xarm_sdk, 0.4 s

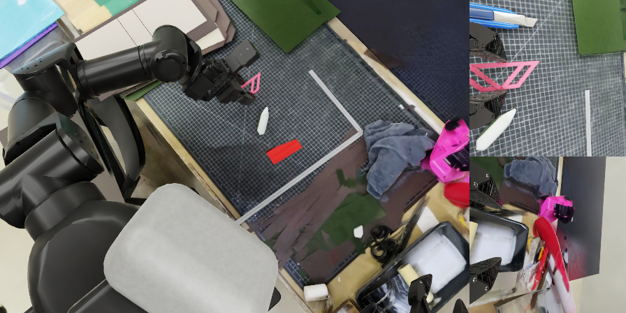R 433 -369 203, 81 11 -57, 14 -99 0, 70. L 456 292 51, 53 -7 -84, -14 -99 -1, 41. Camera 149 -19 1024, 15 18 -97, 77 -64 0
right.set_servo_cartesian([433.2, -369.0, 202.9, 179.7, -55.2, 8.0])
right.set_gripper_position(641)
left.set_servo_cartesian([456.1, 292.2, 51.4, -179.5, -32.6, -8.6])
left.set_gripper_position(376)

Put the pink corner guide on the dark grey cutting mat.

right.set_servo_cartesian([433.4, -368.9, 203.1, 179.7, -55.2, 8.0])
right.set_gripper_position(648)
left.set_servo_cartesian([453.4, 299.5, 11.1, -180.0, -32.0, -8.3])
left.set_gripper_position(0)
